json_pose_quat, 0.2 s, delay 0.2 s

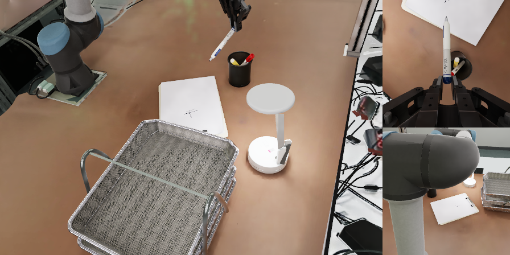R 627 150 272, 7 11 -99, -82 57 1, 14. Camera 884 -623 729, -35 57 -74, 91 41 -10
{"arm": {"position": [0.627, 0.150, 0.272], "rotation": [0.055, -0.462, 0.884, 0.033], "gripper": 0.014}}

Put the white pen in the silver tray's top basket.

{"arm": {"position": [0.597, 0.025, 0.289], "rotation": [0.006, -0.514, 0.858, 0.005], "gripper": 0.000}}
